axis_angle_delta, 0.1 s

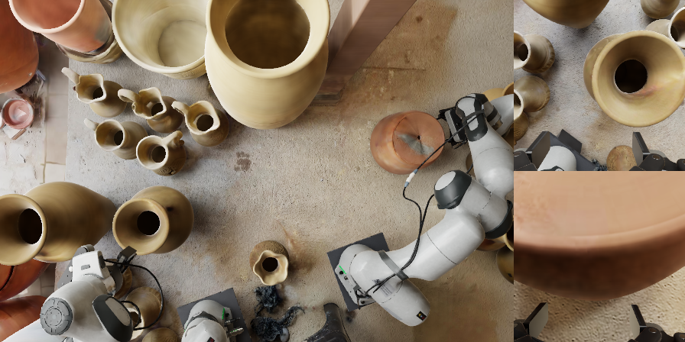R 364 -835 76, 0 35 -94, 100 -1 0, 89. L 321 382 558, 4 -3 -100, 63 -78 5, 90. Camera 410 -59 1612, 4 0 -100, -35 -94 -1

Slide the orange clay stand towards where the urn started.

right position: -0.2 -0.4 -1.1; rotation: -0.16 -0.15 -0.98 0.9; gripper: 9.0
left position: 0.0 0.0 0.0; rotation: 0.44 -0.90 -0.05 0.1; gripper: 9.0
